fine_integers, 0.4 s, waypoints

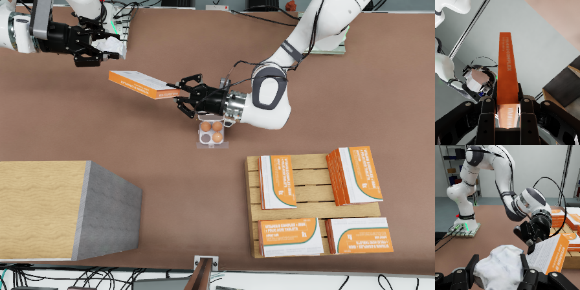R 409 -246 455, -9 95 -31, 100 9 -2, 56. L 478 -113 350, -22 -97 2, 74 -18 -64, 26. Camera 876 35 1040, -32 0 -95, -2 100 0
40888,-24615,45458,-13692,-14767,-9709,5619,47810,-11263,35028,10050,16443,-18677,2613

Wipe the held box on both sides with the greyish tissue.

43182,-24673,38943,-13612,-15179,-9648,1715,47863,-11378,33746,3223,22807,-22990,37
